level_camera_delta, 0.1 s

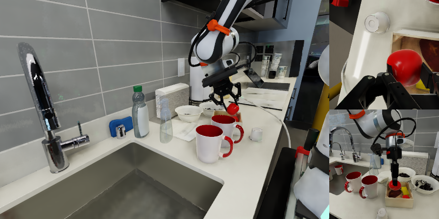R 290 238 673, 42 90 -14, -85 44 29, 45. Camera 519, -1 33 94, 100 4 0

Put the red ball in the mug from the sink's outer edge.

R499499500501499501460
